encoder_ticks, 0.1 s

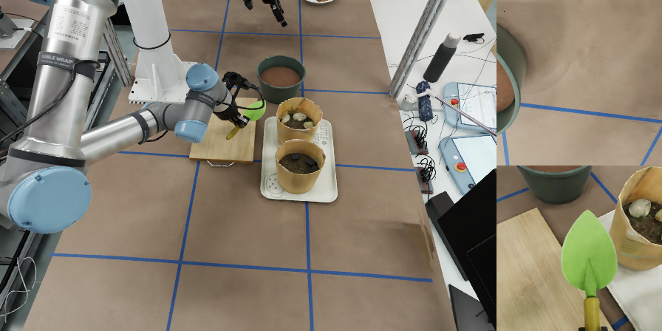R joints 34 -105 123 -44 104 14, 351 -375 174, 28 31 -91, 84 -53 8, 17. L joints -31 -121 -113 -84 -81 -258, 499 174 216, 50 7 -87, -14 99 0, 87. Camera 427 -1111 1010, -4 56 -83, 100 6 -1
2436,850,3446,1547,3234,2205,17,1701,671,757,1096,1121,-890,87

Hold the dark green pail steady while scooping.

2241,890,3406,1584,3050,2306,0,1701,671,757,1096,1121,-890,87
